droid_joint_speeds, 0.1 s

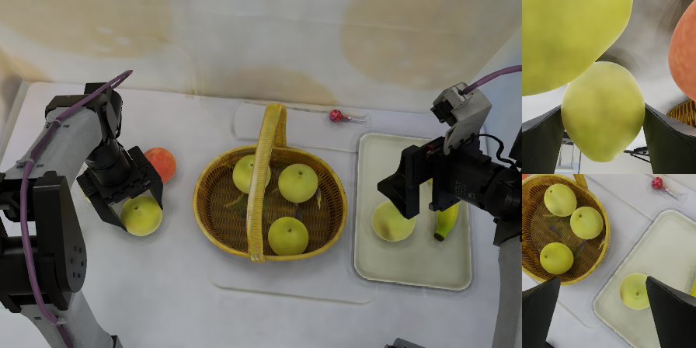R joints -20 67 69 -56 -44 -30, 276 -219 245, 64 51 -58, 50 -84 -18, 84. L joints 3 112 77 -66 5 -32, 285 210 43, -16 -10 -98, 58 -82 -1, 70. Camera 3 4 864, 40 -2 -92, -1 -100 2

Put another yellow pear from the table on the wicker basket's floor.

[0.00, 0.00, 0.00, 0.00, 0.00, 0.00, 0.03, -0.27, -0.26, 0.14, -0.29, -0.05, -0.20, 0.37]
